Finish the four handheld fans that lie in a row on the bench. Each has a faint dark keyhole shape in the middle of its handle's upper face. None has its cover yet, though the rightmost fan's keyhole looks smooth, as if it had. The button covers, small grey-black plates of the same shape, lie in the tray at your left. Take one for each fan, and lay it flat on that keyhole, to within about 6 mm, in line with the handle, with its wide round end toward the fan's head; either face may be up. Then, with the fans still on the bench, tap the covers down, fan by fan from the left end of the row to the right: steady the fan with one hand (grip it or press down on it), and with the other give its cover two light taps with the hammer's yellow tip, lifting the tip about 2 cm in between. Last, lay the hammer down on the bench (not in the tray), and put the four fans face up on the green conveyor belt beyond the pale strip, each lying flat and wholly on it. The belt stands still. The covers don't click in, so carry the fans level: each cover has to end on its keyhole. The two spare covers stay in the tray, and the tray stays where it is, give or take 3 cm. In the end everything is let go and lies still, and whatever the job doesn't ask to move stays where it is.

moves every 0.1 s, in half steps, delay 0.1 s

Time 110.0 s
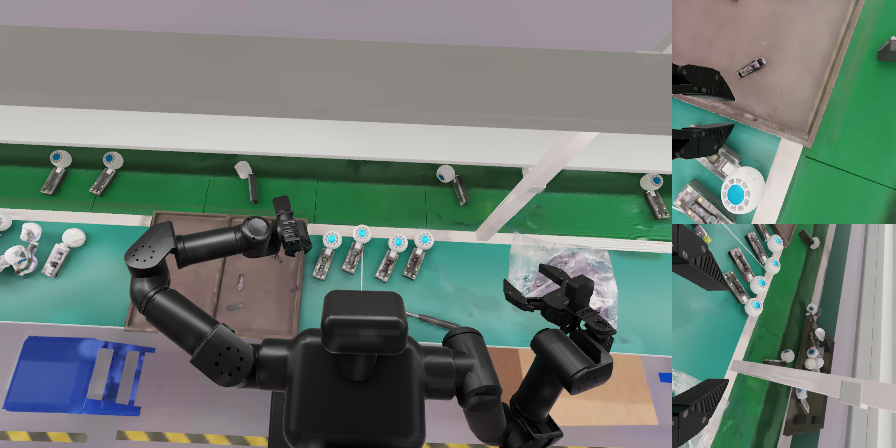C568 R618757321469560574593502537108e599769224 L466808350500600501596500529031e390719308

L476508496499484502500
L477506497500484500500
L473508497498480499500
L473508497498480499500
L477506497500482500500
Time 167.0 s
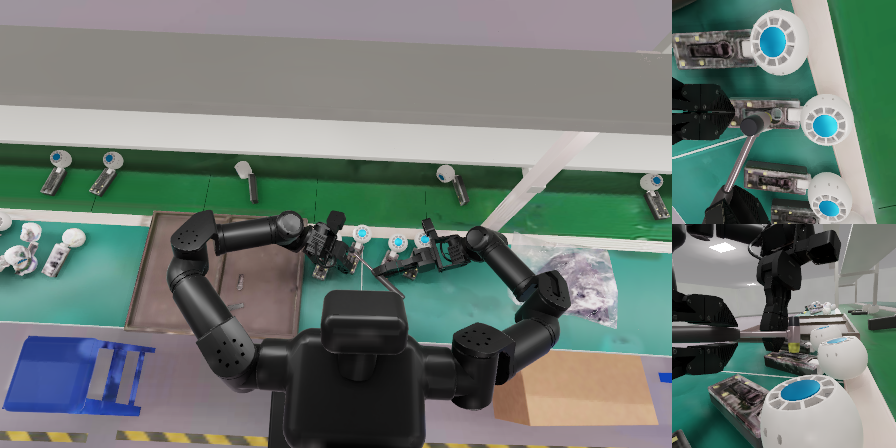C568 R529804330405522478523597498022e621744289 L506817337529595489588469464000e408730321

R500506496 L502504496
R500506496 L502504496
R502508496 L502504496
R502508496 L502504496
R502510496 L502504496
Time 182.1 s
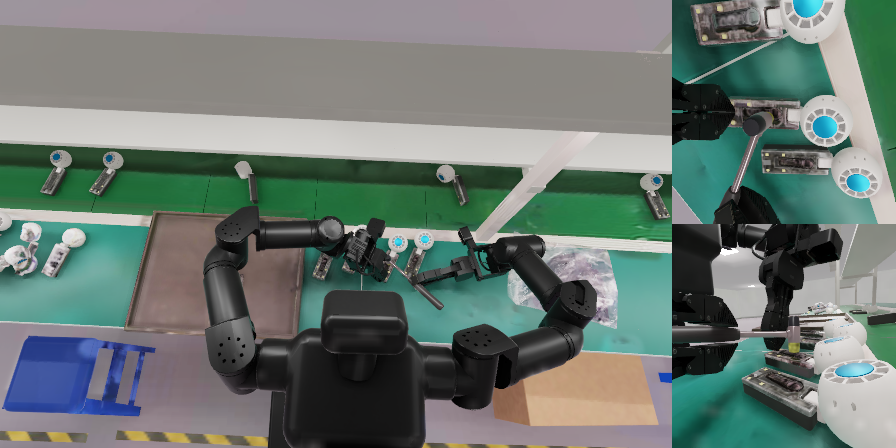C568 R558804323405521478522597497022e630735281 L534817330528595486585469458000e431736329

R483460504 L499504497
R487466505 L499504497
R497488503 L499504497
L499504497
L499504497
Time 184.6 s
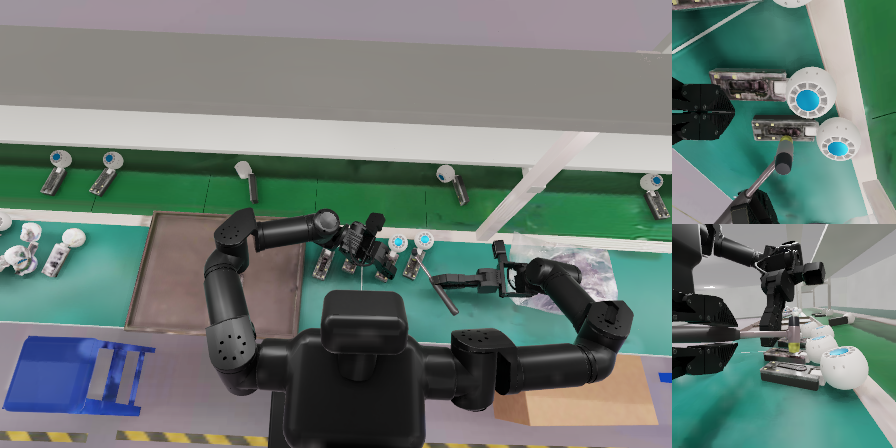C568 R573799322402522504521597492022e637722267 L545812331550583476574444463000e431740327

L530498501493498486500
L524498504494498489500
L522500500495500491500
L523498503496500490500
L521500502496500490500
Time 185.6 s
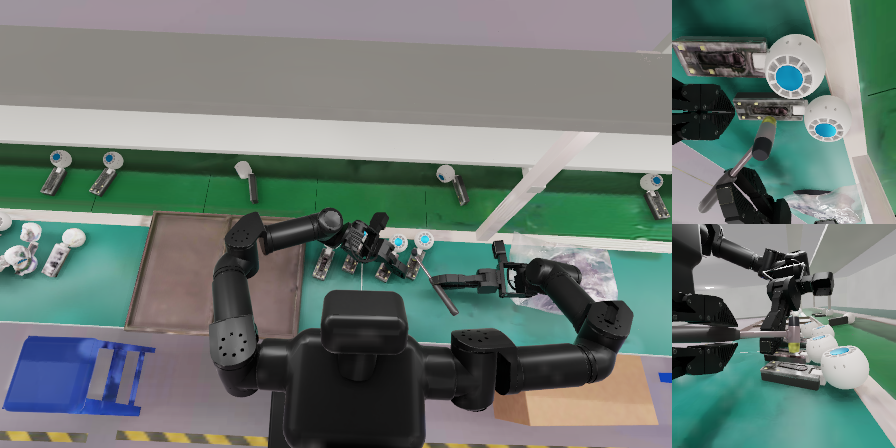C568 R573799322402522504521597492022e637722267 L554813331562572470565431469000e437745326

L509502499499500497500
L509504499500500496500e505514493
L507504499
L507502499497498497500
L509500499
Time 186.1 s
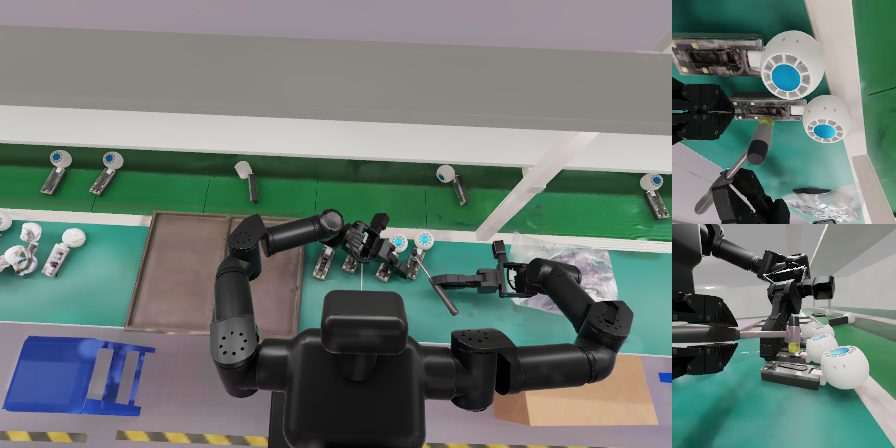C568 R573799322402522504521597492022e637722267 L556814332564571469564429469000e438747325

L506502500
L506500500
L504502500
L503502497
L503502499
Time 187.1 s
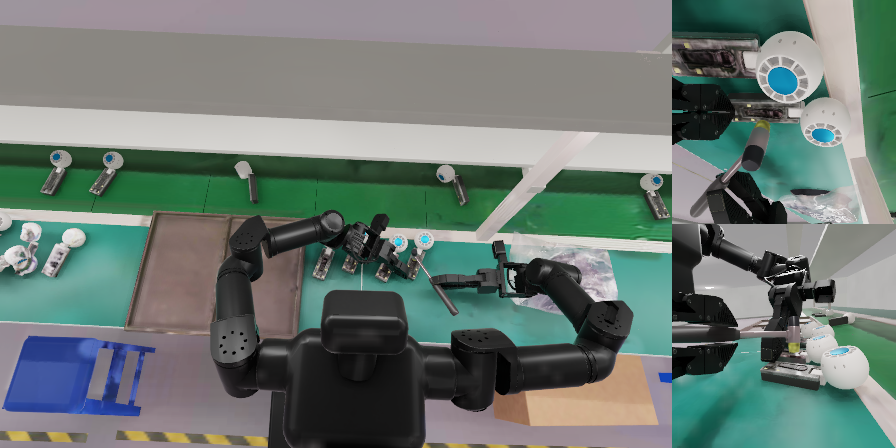C568 R573799322402522504521597492022e637722267 L556816332565570470563429470000e439748325

L503506499
L501508498
L499508497
L497508497
L497508497
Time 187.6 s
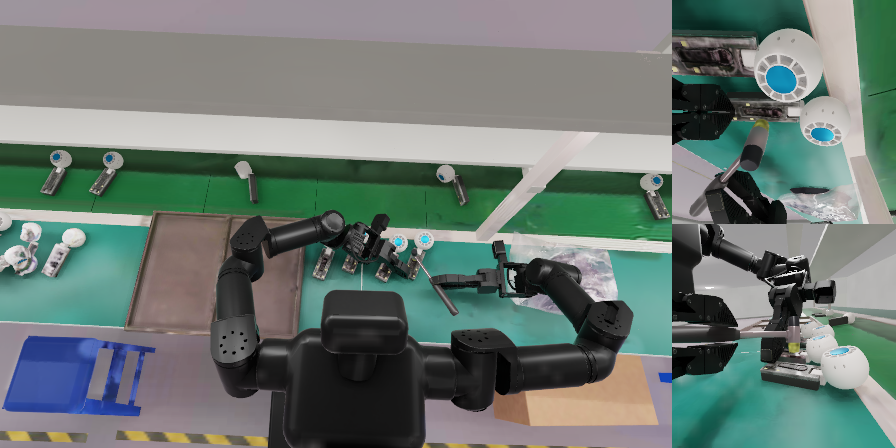C568 R573799322402521504521597492022e637723267 L557816332565569469563428470000e439748325

L497508497
L497508497
L497508497
L497508497
L497508497
L497508497
R500502500 L497508497
R503504499 L497508497
R503506499 L497508497
R503506499 L497508497
R500506500 L497508497
R500506500 L497508497
R501506498 L497508497
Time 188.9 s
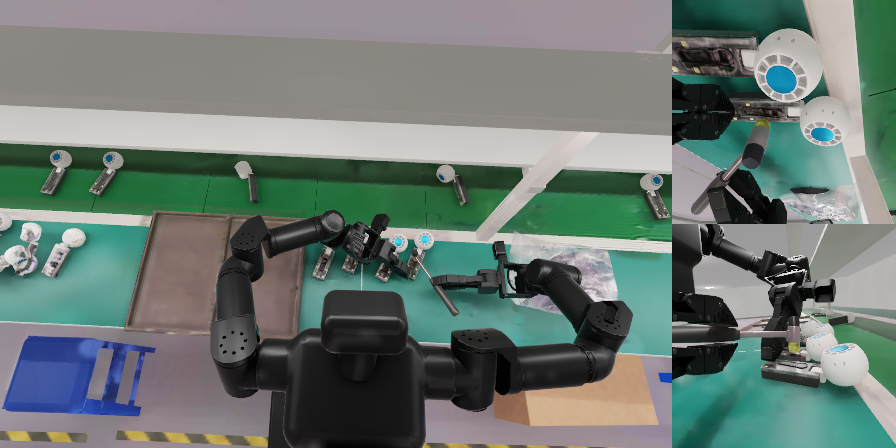C568 R573800322402521504521597492022e637723267 L557816332565569469563428470000e439748325

R501504498 L497508497
R500506500 L497508497
R502506501 L497508497
R503506499 L497508497
R503506499 L497508497
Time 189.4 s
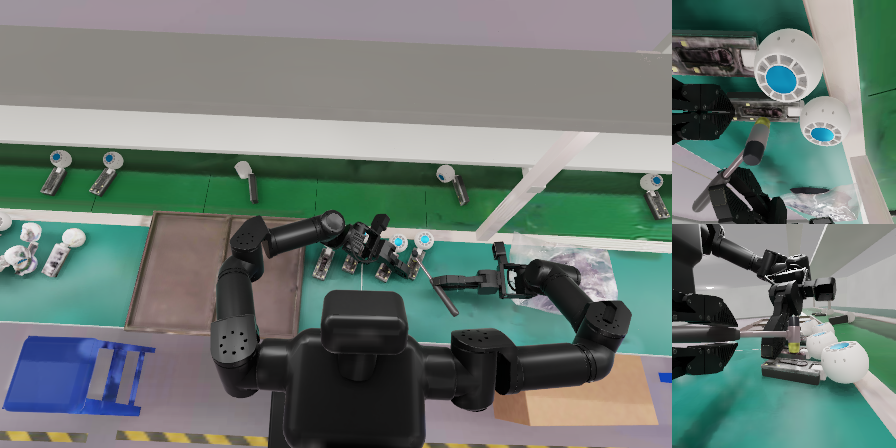C568 R573801322402521504521597492022e637723267 L557816332565569469563428470000e439748325

R501506498 L497508497
R501506498 L497508497
R501508498500498500490 L497508497
R500506500 L497508497
R499504502 L497508497
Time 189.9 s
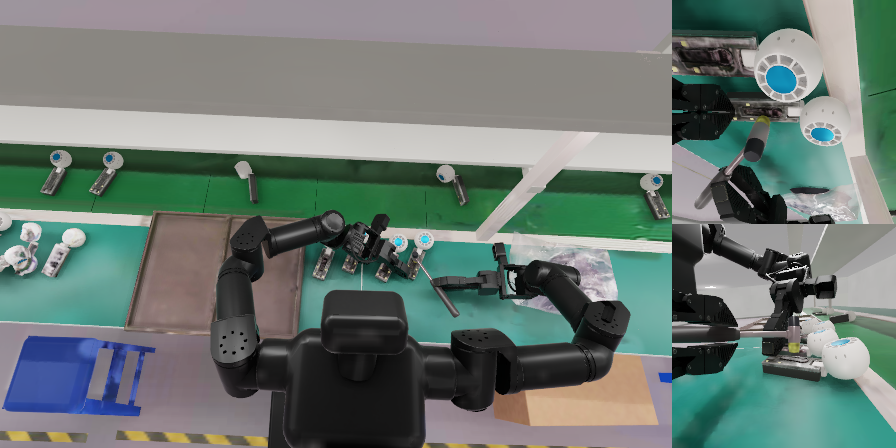C568 R574802321402521503521597492022e637724268 L557816332565569469563428470000e439748325

R502504501 L497508497
R502504501 L497508497
R502506501 L497508497
R502506501 L497508497
R500504500 L497508497
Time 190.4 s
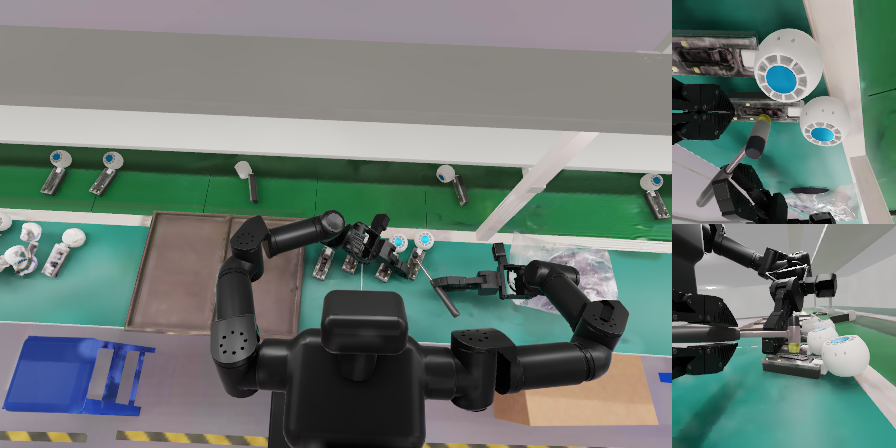C568 R574803321402521503521597492022e636725268 L557816332565569469563428470000e439748325

R501504498 L497508497
R501506498 L497508497
R503508499 L497508497
R503506499 L497508497
R501506498 L497508497
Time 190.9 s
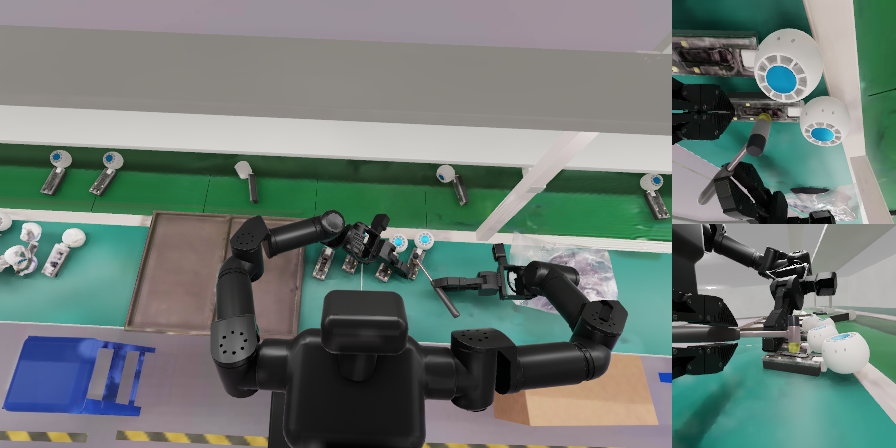C568 R575804321402521503521597492022e636725268 L557816332565569469563428470000e439748325

R501506498 L497508497
R503508499 L497508497
R503510499 L497508497
R500500500 L497508497
R500500500500500500490 L497508497
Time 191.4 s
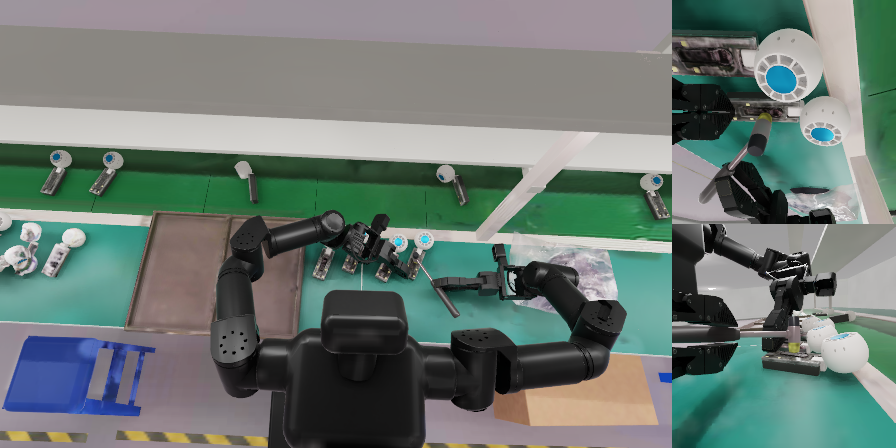C568 R575804321402521503520598492022e636726268 L557816332565569469563428470000e439748325

L497508497
L497508497
R491482505 L497508497
R484460508 L497508497
R487466510 L497508497
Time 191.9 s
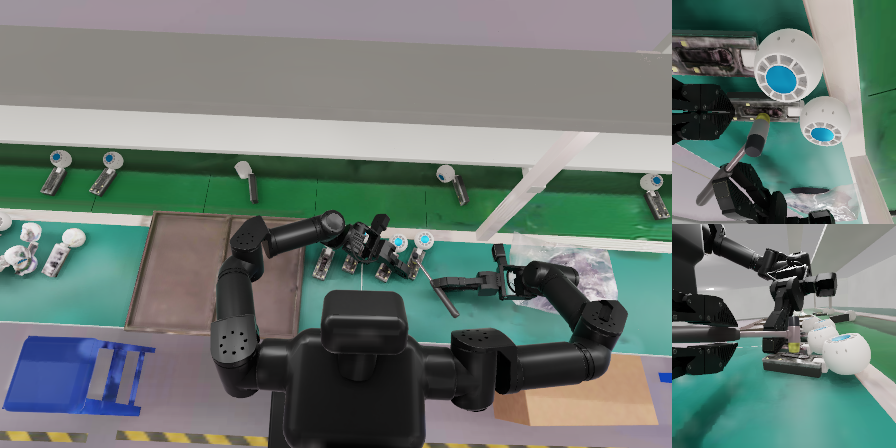C568 R573801321402520503520598492022e636725268 L557816332565569469563428470000e439748325

R498486506 L497508497
L497508497
L497508497
L497508497
L497508497
L497508497
L497508497
L497508497
R500502500 L497508497
R501504498 L497508497
R503506499 L497508497
R503506499 L497508497
R501508498 L497508497
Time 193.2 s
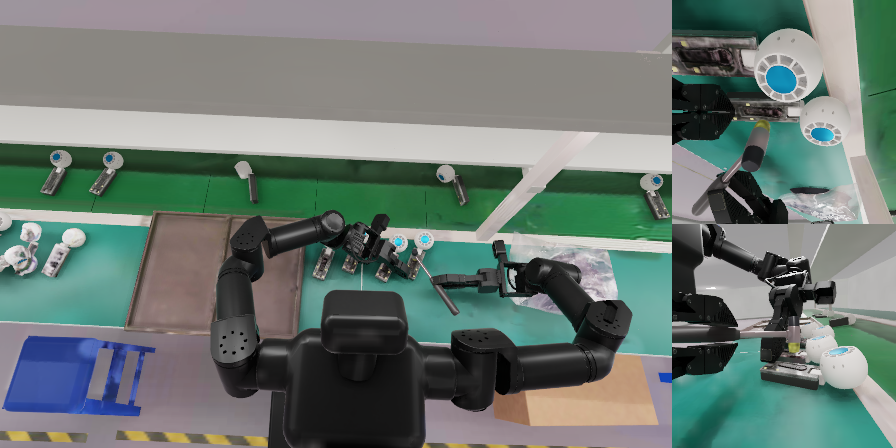C568 R573799322402521503521598493022e637723268 L557816332565569469563428470000e439748325

R500508496 L497508497
R500508496 L497508497
R501504498 L497508497
R501504498 L497508497
R501506498498500499490 L497508497
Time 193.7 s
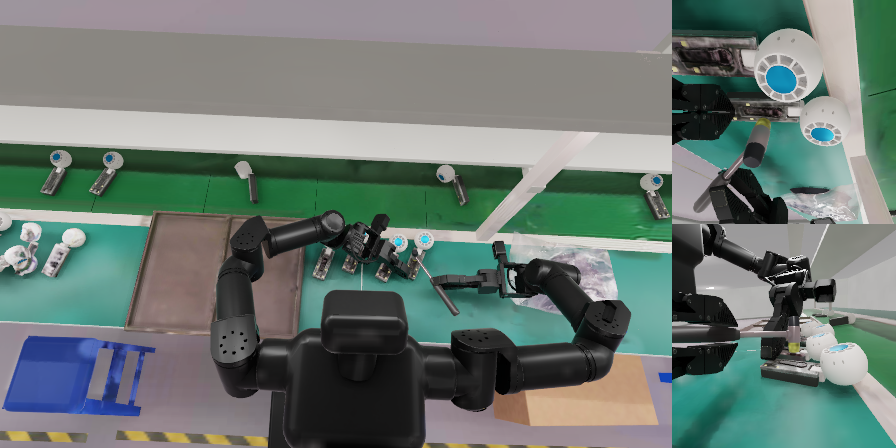C568 R574800322402521503521598493022e637724268 L557816332565569469563428470000e439748325

R499506497 L497508497
R499508497 L497508497
R501508498 L497508497
R502508496 L497508497
R502506496 L497508497
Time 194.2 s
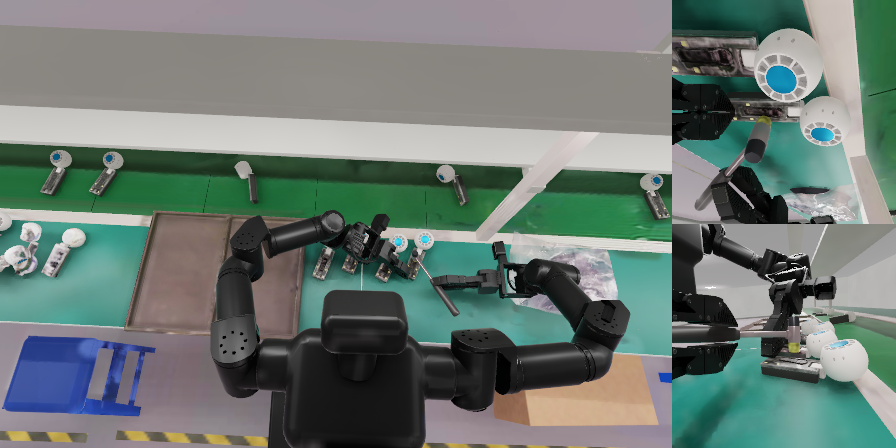C568 R574801322402521503521597492022e637724268 L557816332565569469563428470000e439748325

R502506496 L497508497
R501506498 L497508497
R499508497 L497508497
R500508496 L497508497
R502508496498500499490 L497508497
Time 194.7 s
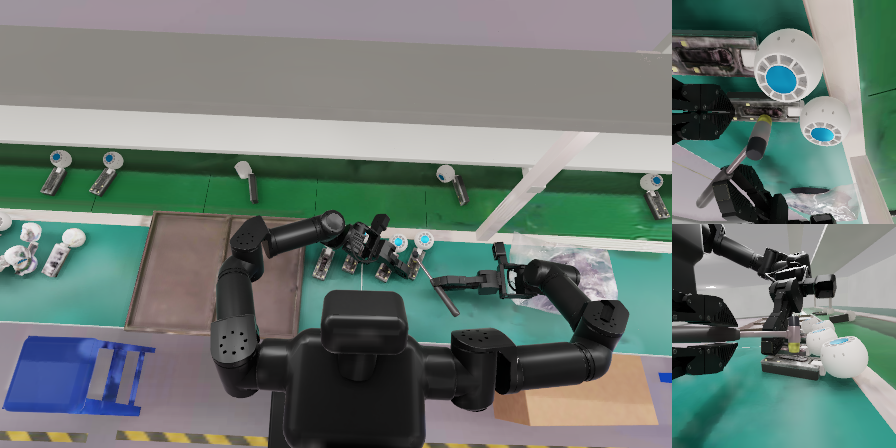C568 R574803321402521503521597492022e636725268 L557816332565569469563428470000e439748325

R501506498 L497508497
R501506498 L497508497
R501506498 L497508497
R501506498 L497508497
R501506498 L497508497
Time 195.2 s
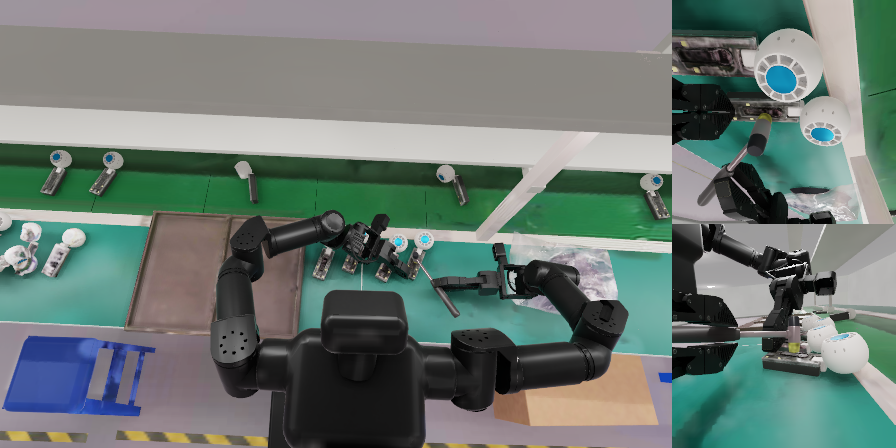C568 R575804321403522503522597492022e636725268 L557816332565569469563428470000e439748325

R502506496 L497508497
R502508496 L497508497
R502508496 L497508497
R500500500 L497508497
L497508497
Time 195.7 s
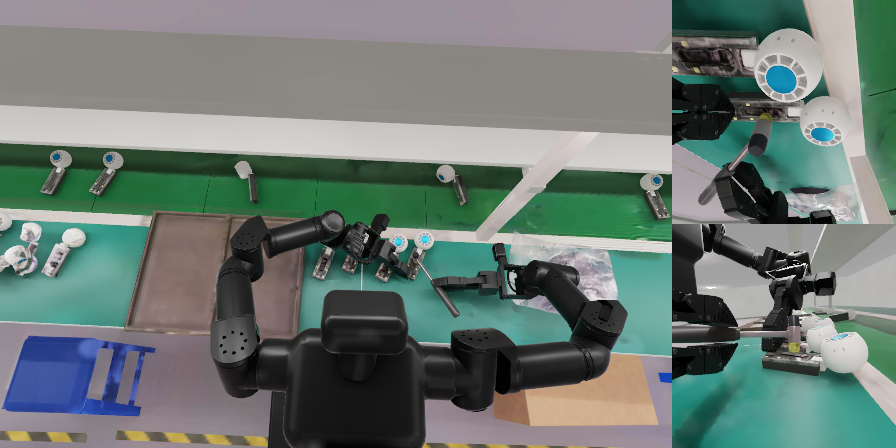C568 R575804321402521503521597492022e636725268 L557816332565569469563428470000e439748325

L497508497
L497508497
R492480503 L497508497
R484460508 L497508497
R488466508 L497508497
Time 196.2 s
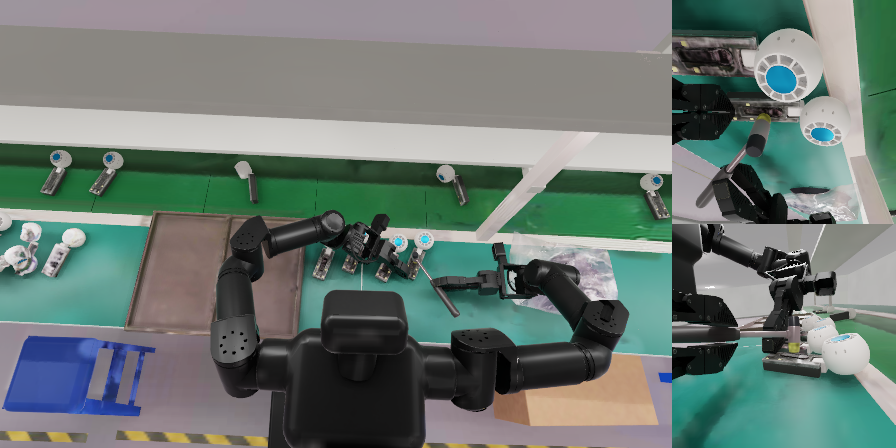C568 R574802321403522503522597491022e637724268 L557816332565569469563428470000e439748325

R496488505 L497508497
L497508497
L497508497
L497508497
L497508497
L497508497
L497508497
R506500490509508489490 L497496497
R510500480516514476490 L497486497
R518500466512516470490 L498476499
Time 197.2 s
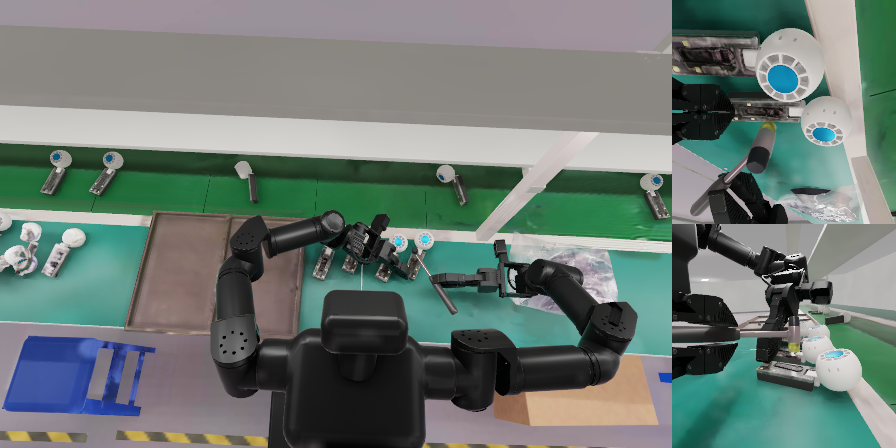C568 R574799322405530510530595497022e638716263 L556816331564570469563429470000e438748325

R512498466511516472490 L503468503
R509498473508514480490 L494472510506498502540
R505500478504510484490 L481480514510498506540
R504502484503508486490 L477482514511498509540
R503500486505508487490 L479480513511496509528
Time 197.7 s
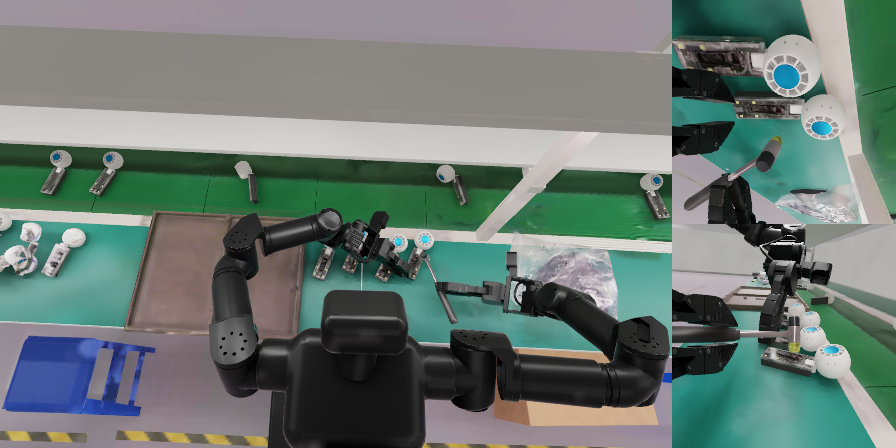C568 R576799318414545523546589500022e639700253 L554811333562574473567433468031e435746325

R503500488504506491490 L487484512508498506517
R502500490502506490490 L485490511508498506509
R505502493503508488490 L478496512510496508500
R503498493503508486490 L475496513511496509500
R504500491503508486490 L475496513511498509500
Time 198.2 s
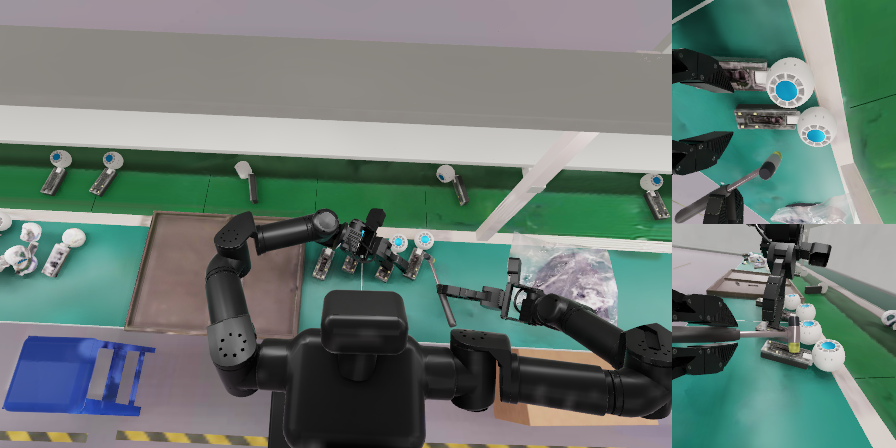C568 R578799316422554531557582500022e637692248 L548810336555581483573442464053e430743326

R501498492504506491490 L481496509508498506500e487502495
R504502491502506490490 L480500511508498506500e485506494
R508502492503506486490 L478500512510496508500
R508502492503508486490 L475498513511496509500
R506502492503508486490e490472494 L477496514511498509500
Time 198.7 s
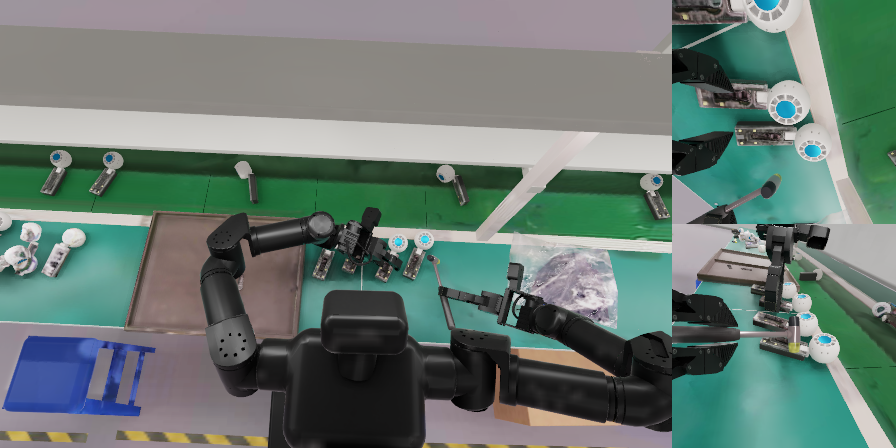C568 R579800315429560537565576499022e635687244 L542811339550586490578451461053e427743325

R503502493503506488490e493476497 L480498511508498508500
R502508494500506489490 L480500511508498508500
R504510502501506487490 L475502513511496509500
R503510503502508486490 L474500515511496509500
R502508505502508486490 L474500511511498509500
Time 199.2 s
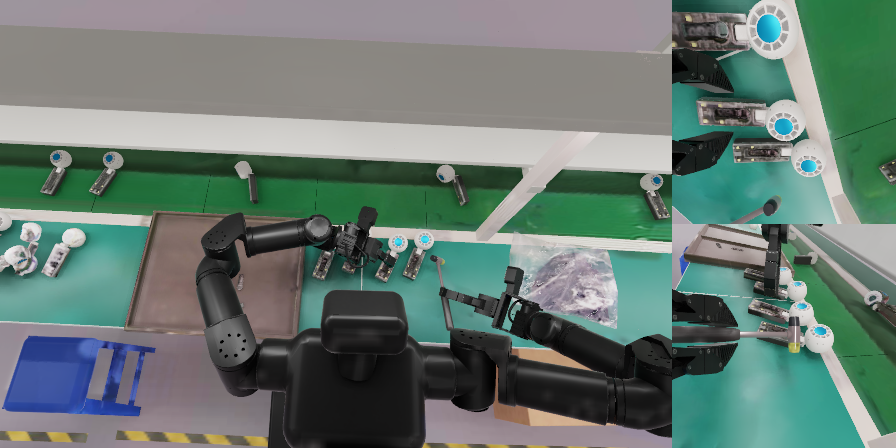C568 R581802315441568543574567495022e634683243 L535811343542591500583462460053e424741324

R499506502502506490490 L480498511510498508500
R500506504502506490490 L480498511508498508500
R504510506501508487490 L477500514510496508500
R501508509502506486490 L472500515511496509500
R499508508502506486490 L474500511511498509500
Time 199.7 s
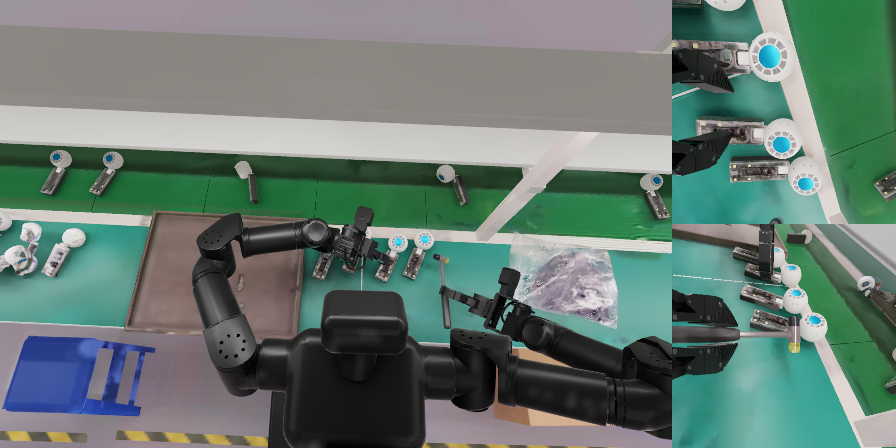C568 R582804317451574547581559491022e634683242 L530811346535593509587471459053e422741324

R497506507502506490490 L480500511510498508500
R496506505501506492490 L480500511510498508500e495508496
R498508504501506487490 L476500512509496510500e493508495
R498506506501508487490 L475500509509496510500
R498506506501508487490 L477498514511496509500
